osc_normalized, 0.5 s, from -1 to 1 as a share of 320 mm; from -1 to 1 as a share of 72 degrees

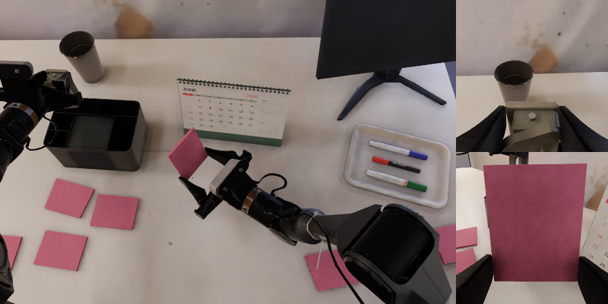R 325 75 133, 59 79 -16, 80 -60 0, 75. L 491 372 219, 92 -9 -39, -9 -100 2, 47. Camera 4 -4 849, 44 2 -90, 0 -100 -2

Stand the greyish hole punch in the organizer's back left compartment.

[0.000, 0.000, 0.000, 0.000, 0.000, 0.000, -0.28, 0.024, -0.003, -0.086, 0.003, 0.040, -0.003, 0.27]
